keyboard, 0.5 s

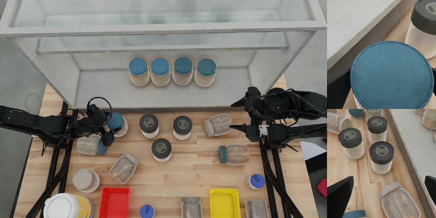R 233 793 329, -78 61 15, 19 0 98, 79. L -236 953 375, 69 57 45, 54 0 -84, 78. Camera 1051, -2 91 41, 100 2 0

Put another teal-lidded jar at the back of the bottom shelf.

L> r11 x41
